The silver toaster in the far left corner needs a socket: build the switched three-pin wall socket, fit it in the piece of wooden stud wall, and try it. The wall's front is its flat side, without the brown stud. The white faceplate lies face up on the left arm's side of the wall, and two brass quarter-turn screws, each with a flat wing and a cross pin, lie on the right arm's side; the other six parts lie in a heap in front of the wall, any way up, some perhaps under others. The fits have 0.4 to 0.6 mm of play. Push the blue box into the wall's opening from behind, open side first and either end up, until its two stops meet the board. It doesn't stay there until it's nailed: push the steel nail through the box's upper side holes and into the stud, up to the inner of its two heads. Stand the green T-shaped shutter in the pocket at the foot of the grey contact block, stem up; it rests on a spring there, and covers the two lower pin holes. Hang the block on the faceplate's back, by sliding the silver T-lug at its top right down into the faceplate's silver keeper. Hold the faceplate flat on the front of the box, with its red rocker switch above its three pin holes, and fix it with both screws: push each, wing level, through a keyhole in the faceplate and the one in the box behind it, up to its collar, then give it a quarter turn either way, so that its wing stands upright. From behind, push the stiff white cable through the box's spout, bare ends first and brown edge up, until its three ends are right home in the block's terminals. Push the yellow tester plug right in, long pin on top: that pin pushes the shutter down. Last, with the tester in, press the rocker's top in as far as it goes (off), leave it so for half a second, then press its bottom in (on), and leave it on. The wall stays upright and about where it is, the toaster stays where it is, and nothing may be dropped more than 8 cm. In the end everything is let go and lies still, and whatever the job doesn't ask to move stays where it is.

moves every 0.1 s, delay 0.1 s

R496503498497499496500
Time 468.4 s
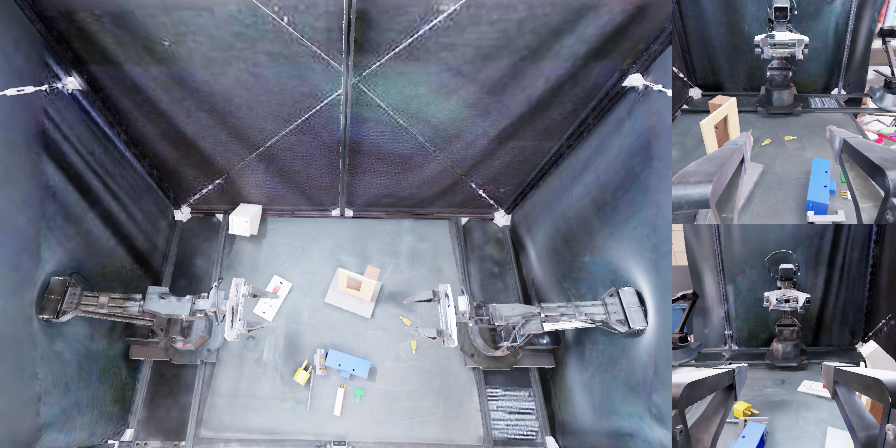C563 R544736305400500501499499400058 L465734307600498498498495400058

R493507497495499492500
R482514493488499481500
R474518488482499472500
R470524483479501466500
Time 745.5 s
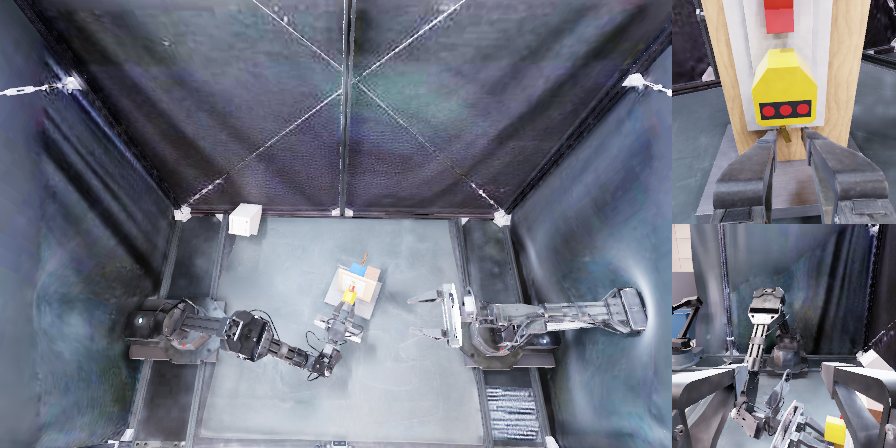C563 R546732304400496500500501400058 L513793331539501592592502461017

L499497500501500501482
L499497500501500501493
L499497500500500500494
L499497500500500500494
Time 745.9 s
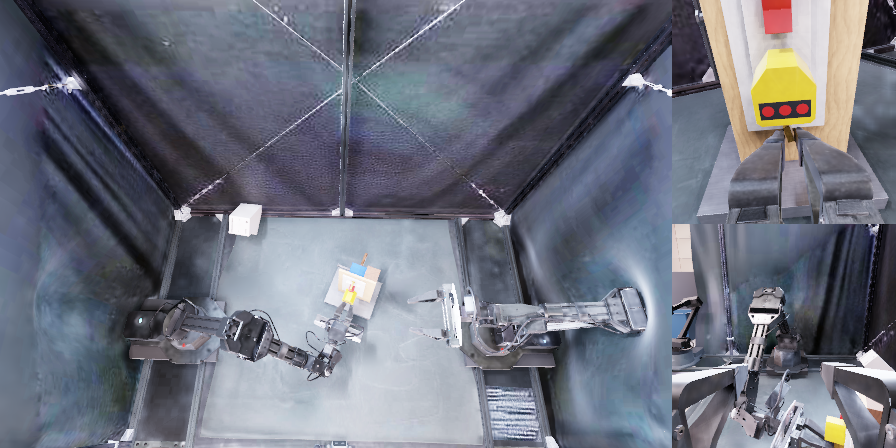C563 R546732304400496500500501400058 L513793331539501592592503461006

L499497501500499499494
L500498500
L500498500
L499498501
L500498499
L500498500
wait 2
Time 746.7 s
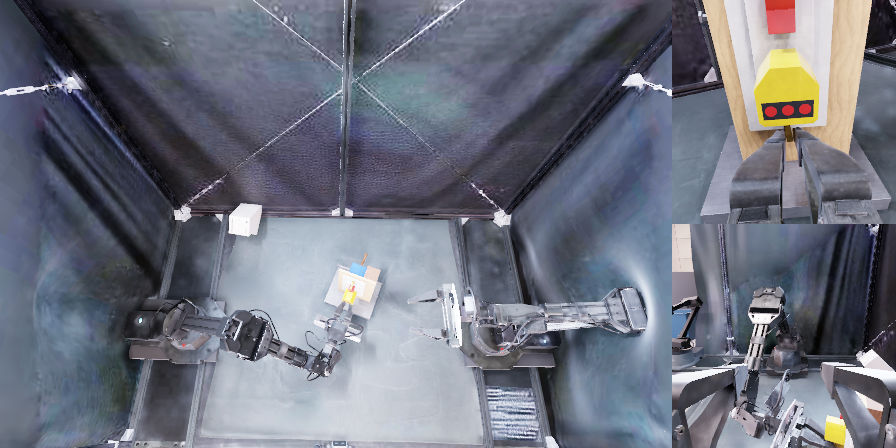C563 R546732304400496500500501400058 L513793331538501592592503462004

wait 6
L501499500500501500514
L501499500500501500513
L501500500500501500510
L500504500
L500505500
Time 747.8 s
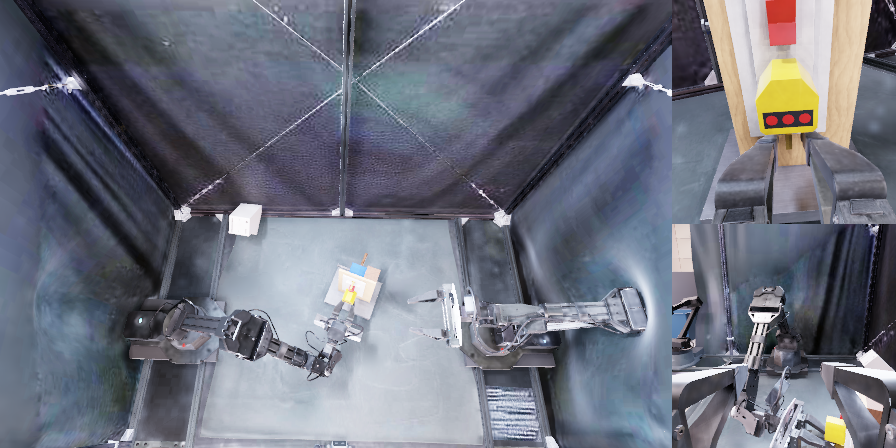C563 R546732304400496500500501400058 L513791331538500592592502462016

L500505500
L498504497
L496503493
L493503485499500500500
L489502477499500499500
L490502476
L492501479500501499500
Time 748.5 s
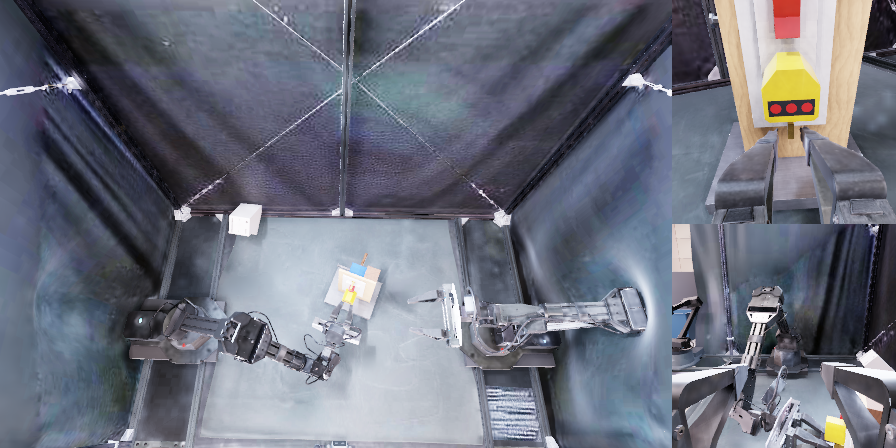C563 R546732304400496500500501400058 L511792327538501593593501462016

L495501488
L496501493
L497501496
L498502496
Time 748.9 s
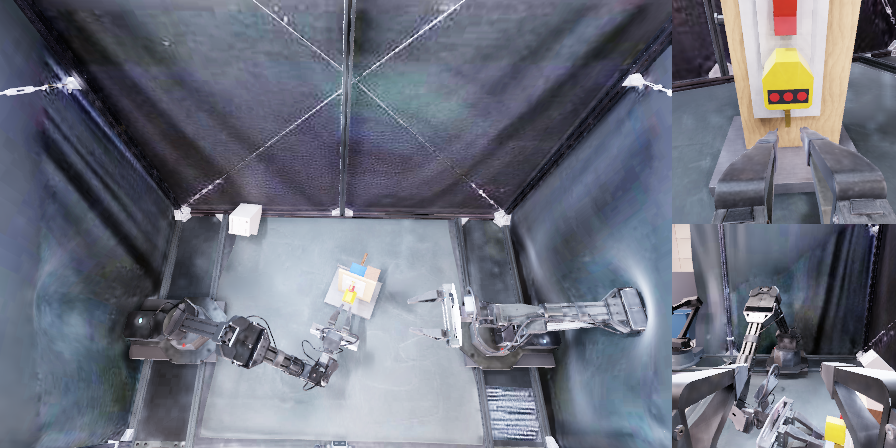C563 R546732304400496500500501400058 L510792324538500593593499462016

L498502496
L498501496
L498501496
L499500498
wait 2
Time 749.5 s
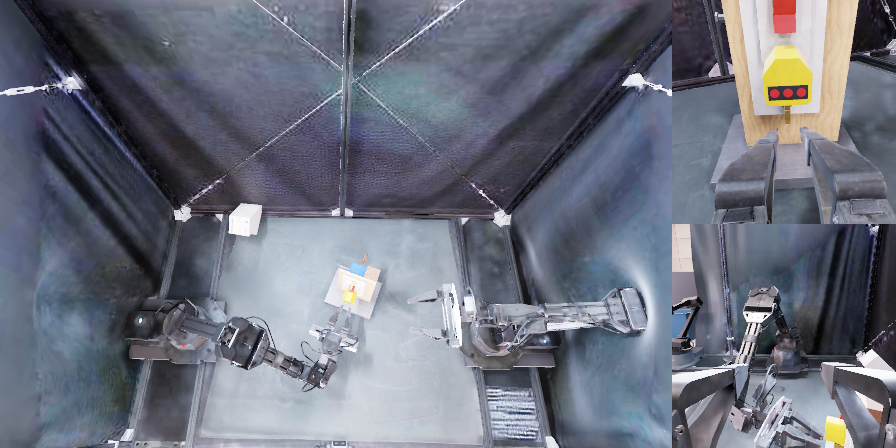C563 R546732304400496500500501400058 L510792323538500592592500462016

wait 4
L500499499497500501483
L499498498495500502483
L499495495488501505493
L498493492483501507500
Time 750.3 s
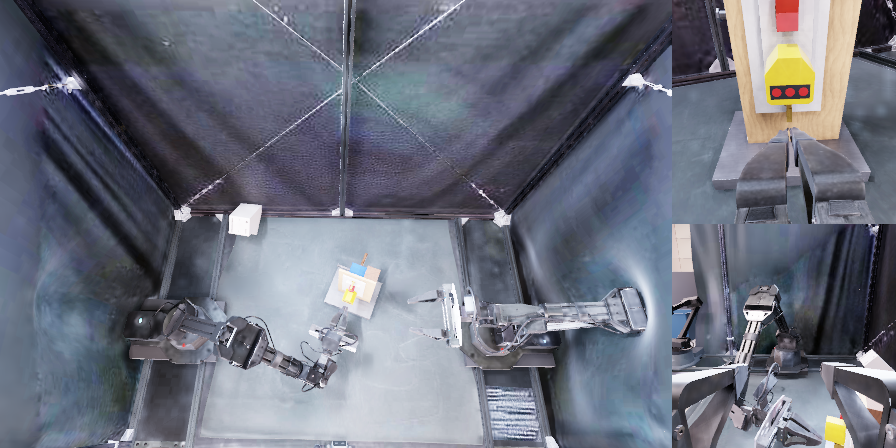C563 R546732304400496500500501400058 L509792323538505592593500462000

L499488493484501506500
L499487494487501505500
L500484497493501503500
L500482500497500501500
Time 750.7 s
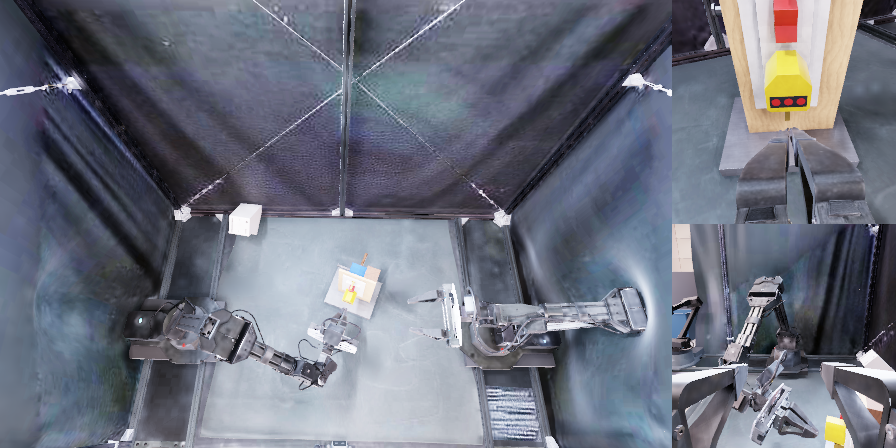C563 R546732304400496500500501400058 L509788321537523590592499462000

L501480502
L501480503
L502479504
L503478505
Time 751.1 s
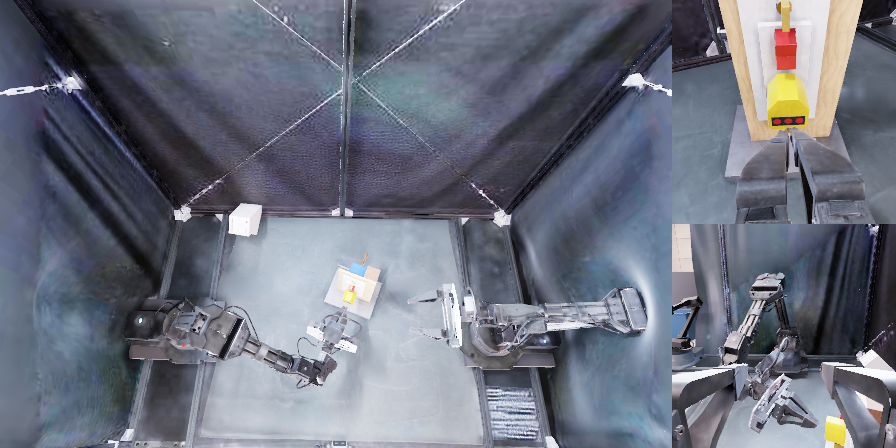C563 R546732304400496500500501400058 L508782321538524589592499461000

L504478507
L505479510
L507481515
L509483518
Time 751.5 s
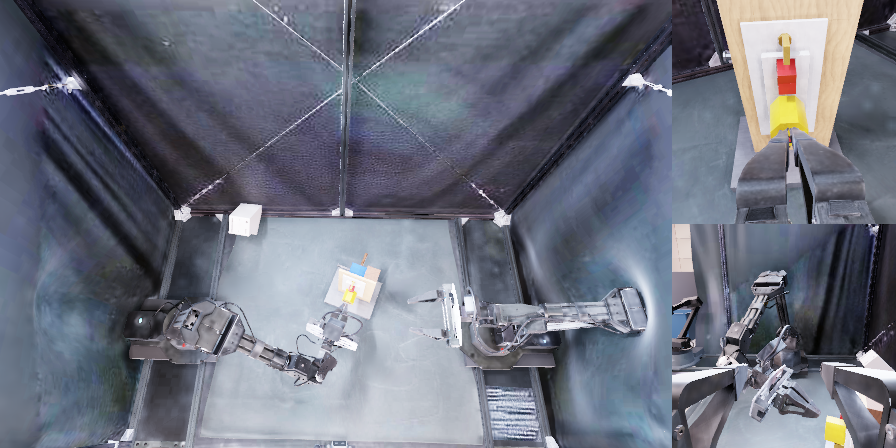C563 R546732304400496500500501400058 L509776322538525589592500461000

L510484519
L511485519
L510489515
L508491512
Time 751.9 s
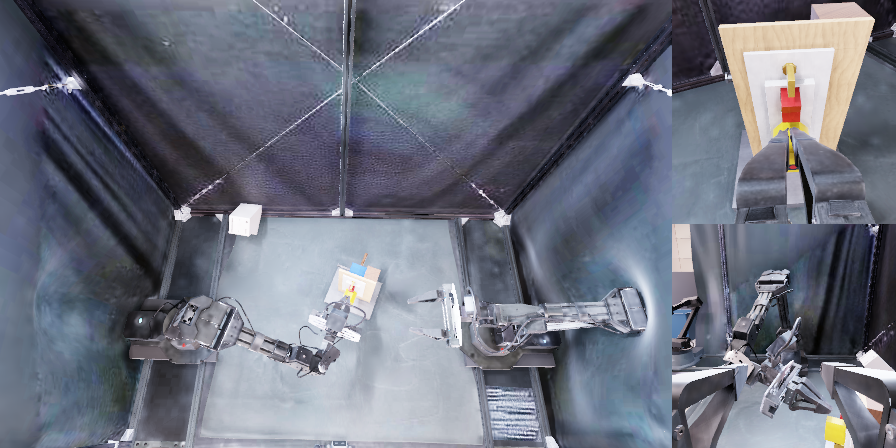C563 R546732304400496500500501400058 L510772327537525589592500462000

L507493508
L506494506
L505494505
L505494504
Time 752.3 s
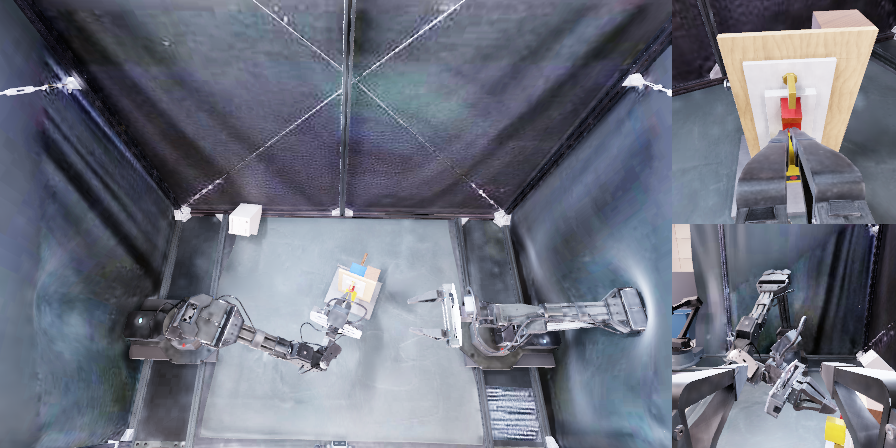C563 R546732304400496500500501400058 L511772329537525589592500462000

L505491506
L506487507
L504489506
L503493504
L503495504
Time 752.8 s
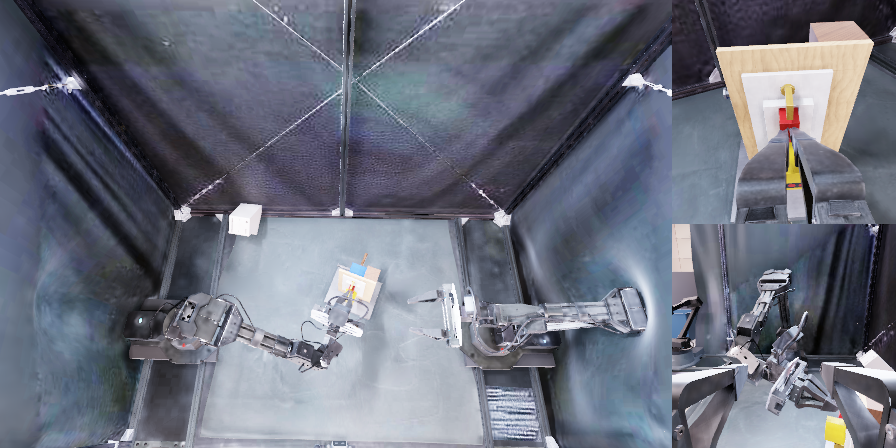C563 R546732304400496500500501400058 L512770329538525589592500461000

L503495505
L502496502
L501496499
L498498494
L496498488
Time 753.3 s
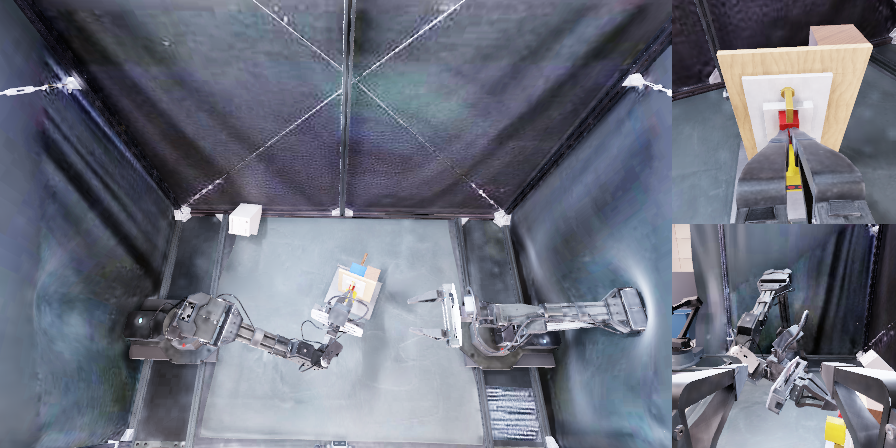C563 R546732304400496500500501400058 L512769329538525589592500461000

L496505488
L498511489
L500513493
L499515497
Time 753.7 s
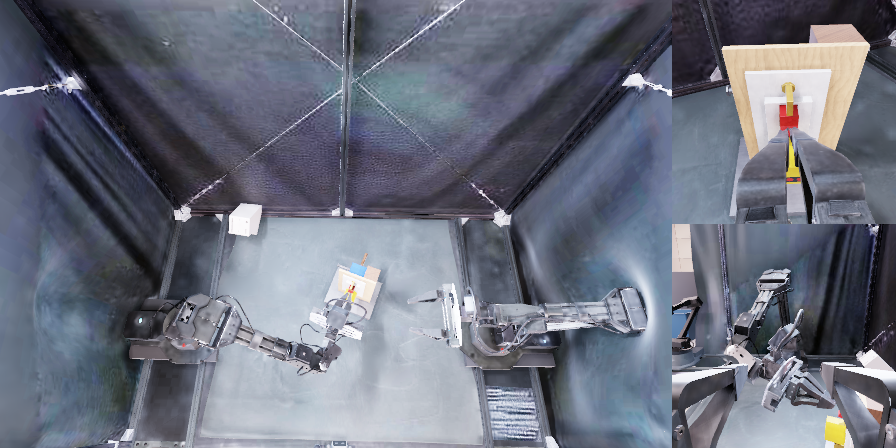C563 R546732304400496500500501400058 L511769327537524590593498462000

L499514497501501503500
L499512497501501503500
L499511497501501503500
L499510497
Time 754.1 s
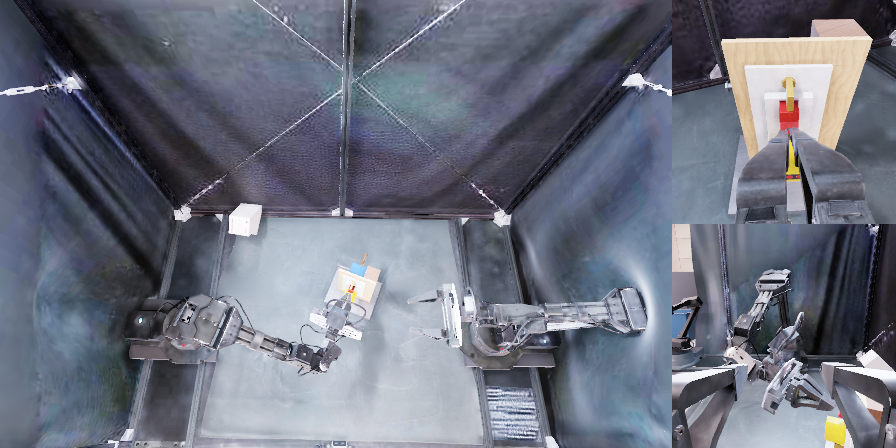C563 R546732304400496500500501400058 L511770327537524590593497463000

L499510497
L500507496
L500504497
L500502499
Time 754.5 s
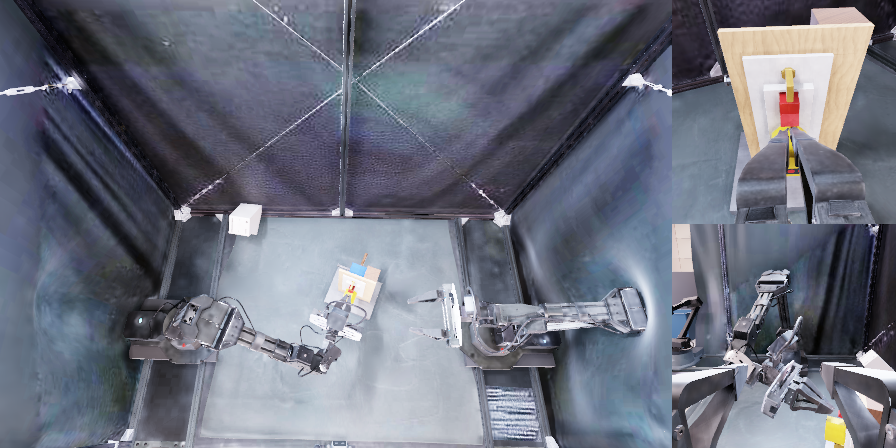C563 R546732304400496500500501400058 L511772327537525590593499462000

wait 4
L501500501
L502500502
L502500505
L503500506
L503500508
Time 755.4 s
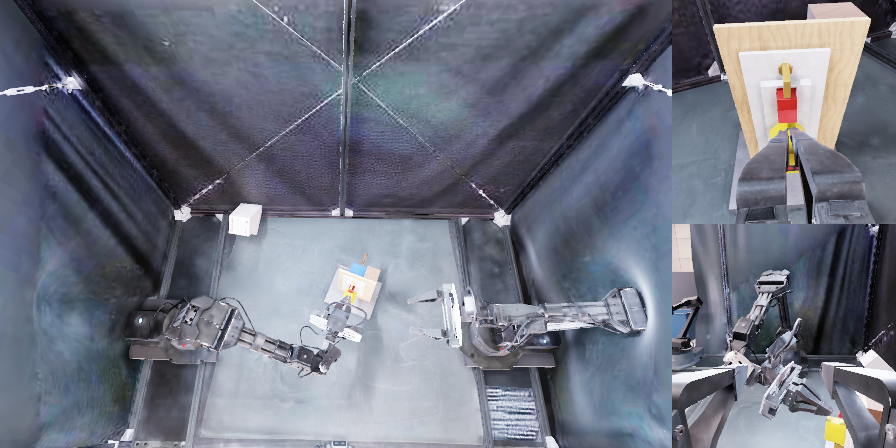C563 R546732304400496500500501400058 L511773326538525589592500461000

L503499510
L503499510
L503499508
L503498506
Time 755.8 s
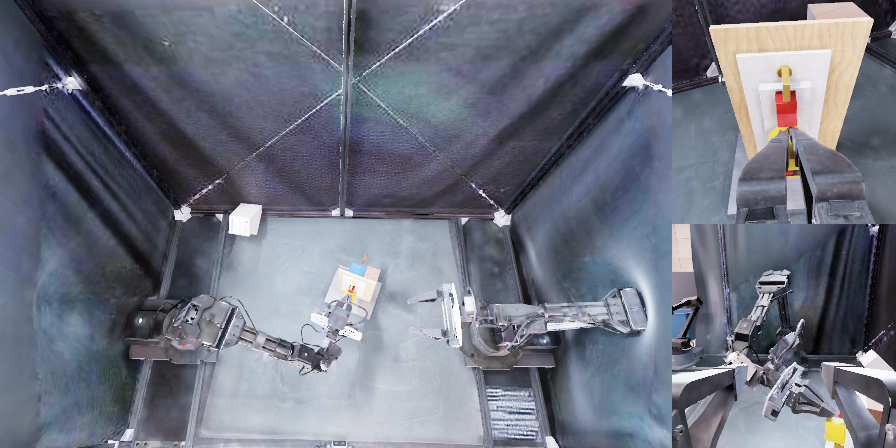C563 R546732304400496500500501400058 L512773328538525589592500461000

L502498505
L502497504
L502497504
L502498504
L502499504
L502502504
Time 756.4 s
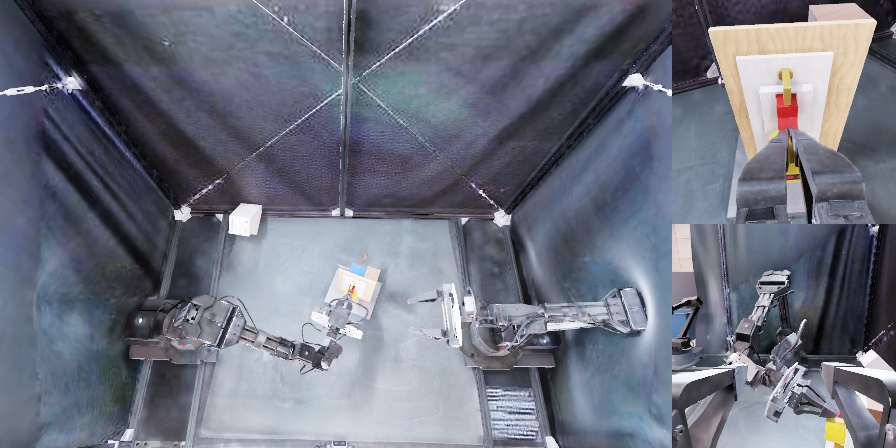C563 R546732304400496500500501400058 L512773329538525589592500461000

L501504504
L501503504
L500503504
L500501503
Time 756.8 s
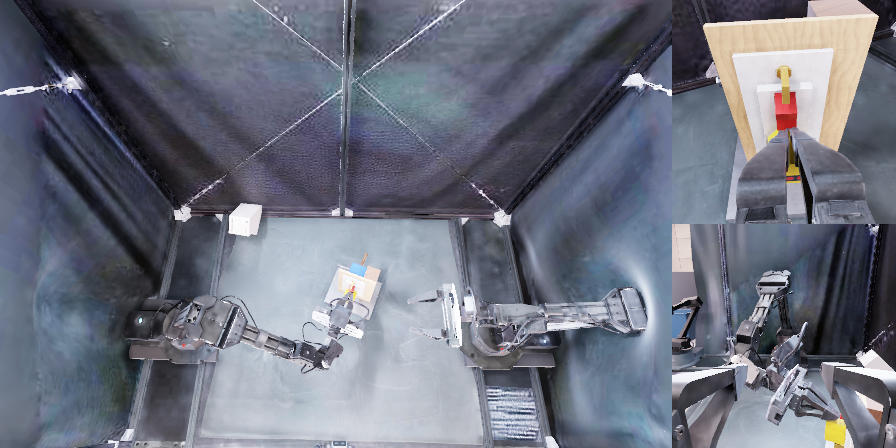C563 R546732304400496500500501400058 L513774329538525589592501461000

L500501503
L500501503
L500501503
L500500503
L499500503
L499500503
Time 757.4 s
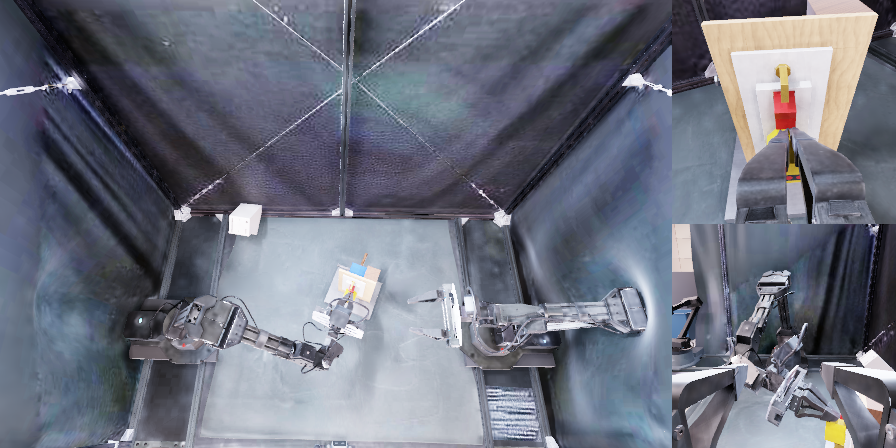C563 R546732304400496500500501400058 L513774329538525589592500461000

L499500503
L499500502
L499500502
L500500502
L499500502
L499500502
L500500502
hold
L498500498
L496500493
L491497482500500499540
L488493470500501499540
L486489458499502500540
L485484448499504500528
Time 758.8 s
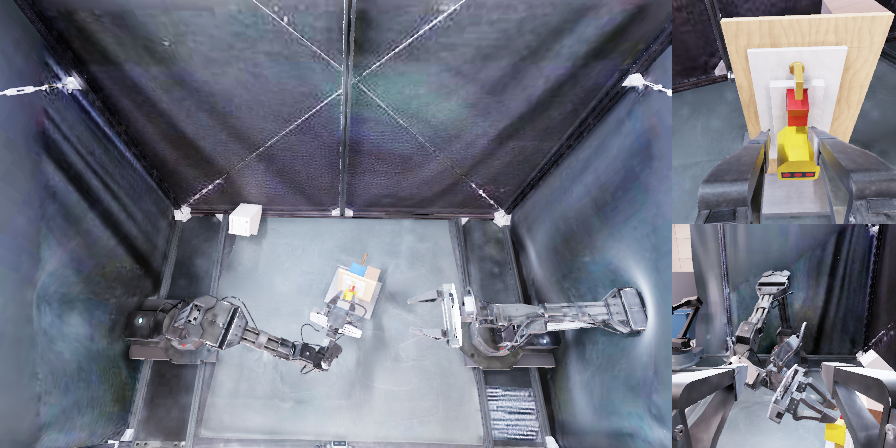C563 R546732304400496500500501400058 L510774328534524591594500465036

L485481447499504499515
L486480450499504499506
L490482459499504499500
L493485466499504499500
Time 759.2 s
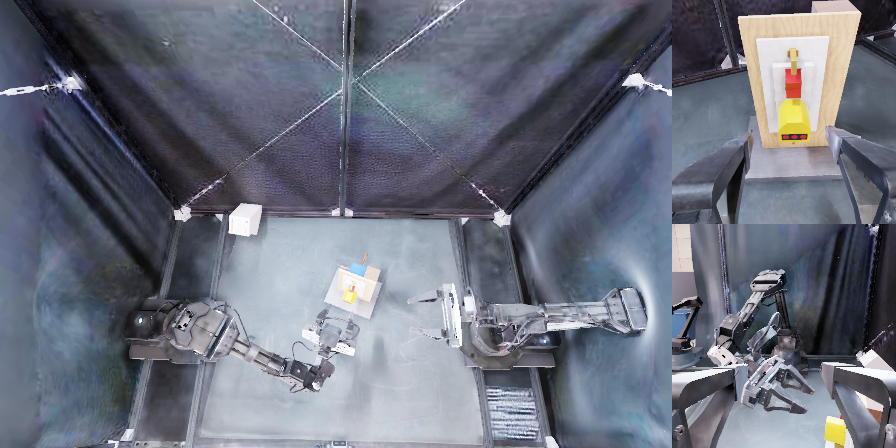C563 R546732304400496500500501400058 L505770316534524591593501464057

L496489476499503499500
L498492480499503499500
L500492483499504498500
L500493483499504499500
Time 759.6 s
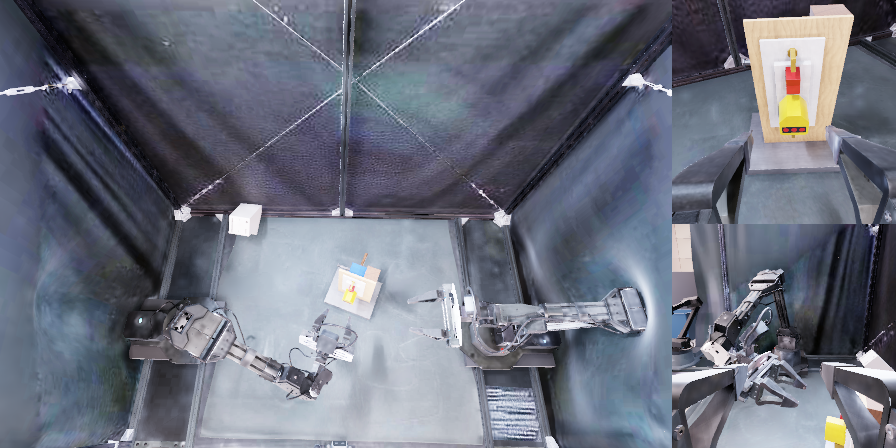C563 R546732304400496500500501400058 L504769313534524591594501465057

L500493483499504499500
L500493483499504499500
L500494485499503499500
L500496491
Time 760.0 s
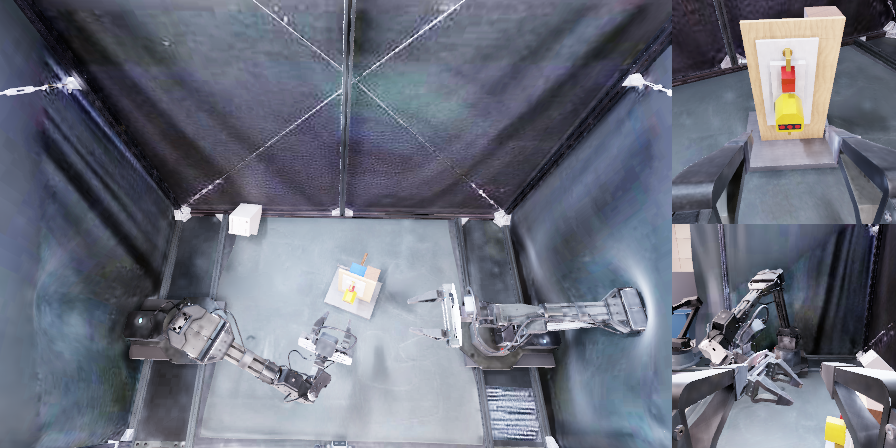C563 R546732304400496500500501400058 L504767310536524590593500463057

L500499497
hold
hold
hold
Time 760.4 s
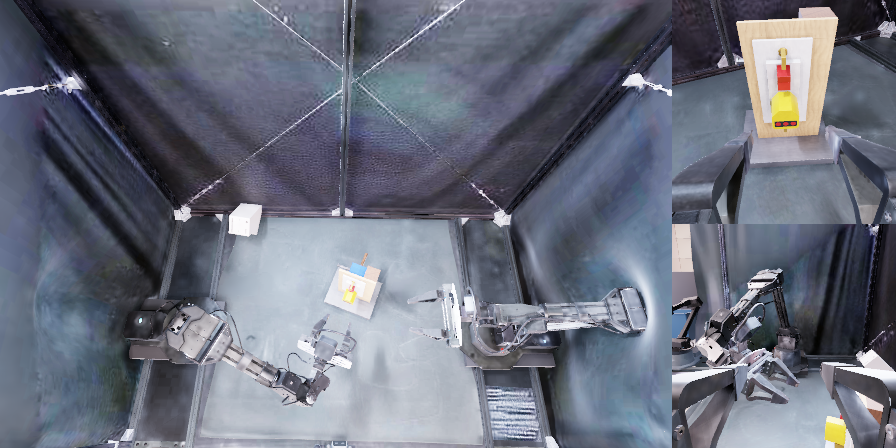C563 R546732304400496500500501400058 L504767309537524590592499462057

hold
hold
hold
hold
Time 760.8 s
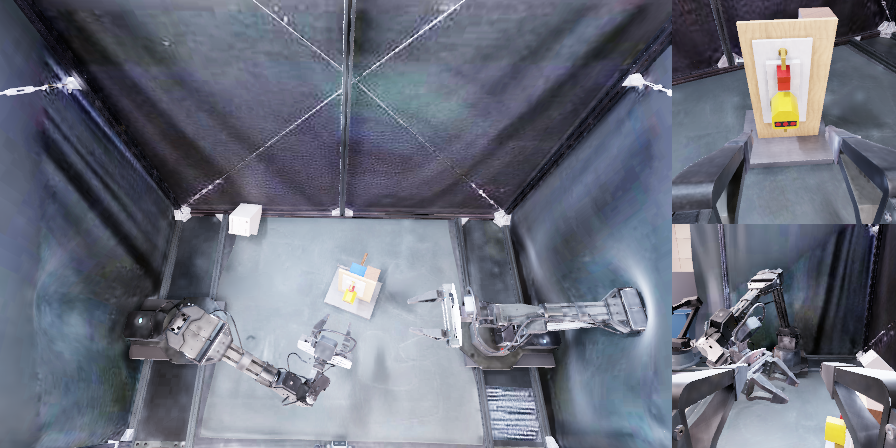C563 R546732304400496500500501400058 L504767309537524590592499462057

hold
hold
hold
hold
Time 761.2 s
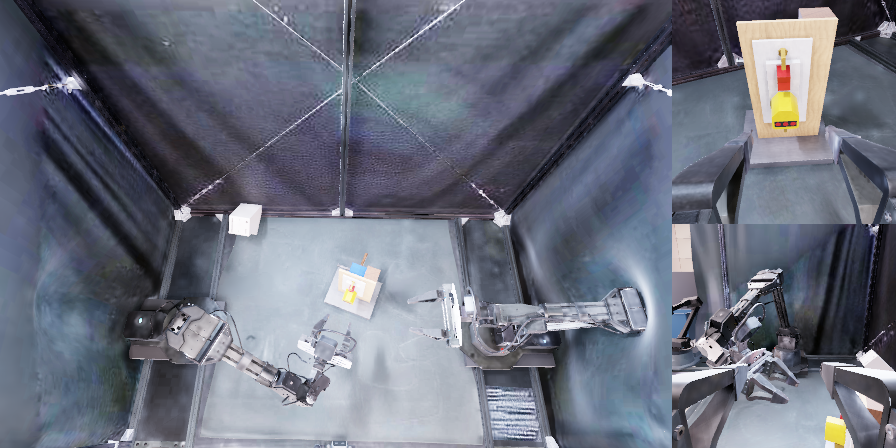C563 R546732304400496500500501400058 L504767309537524590592499462057

hold
hold
hold
hold
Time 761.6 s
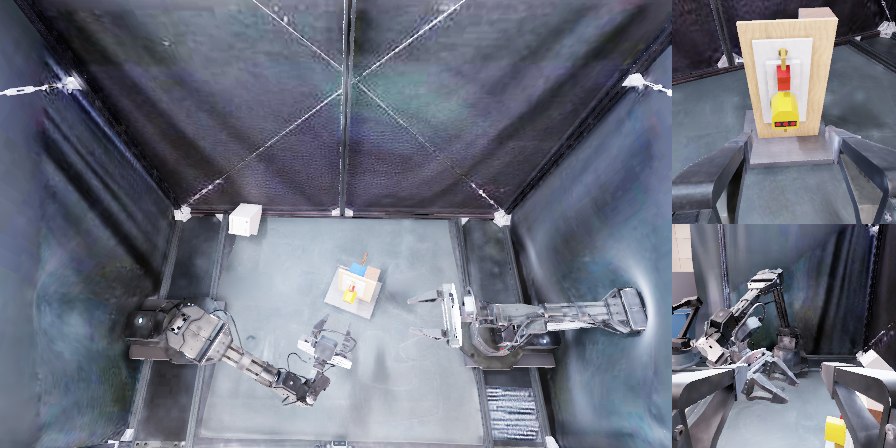C563 R546732304400496500500501400058 L504767309537524590592499462057

done
